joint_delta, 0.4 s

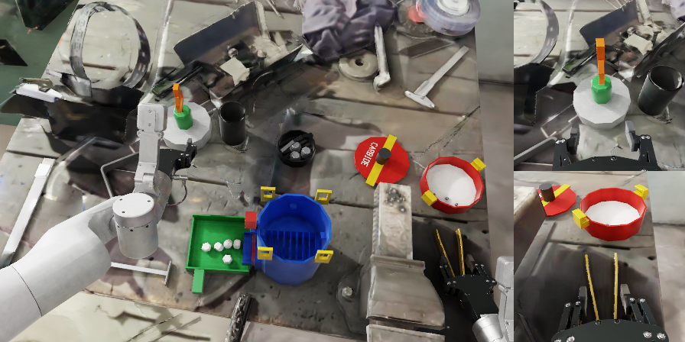R joints 66 76 -106 -119 81 -9 -34, 476 -249 23, 87 18 -46, 20 -98 0, 42. L joints -91 62 110 -100 -107 3 41, 600 325 103, 86 9 -50, 10 -99 0, 58. Camera 169 87 879, 46 7 -89, 16 -99 0

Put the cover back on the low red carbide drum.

R520516514484522535504502
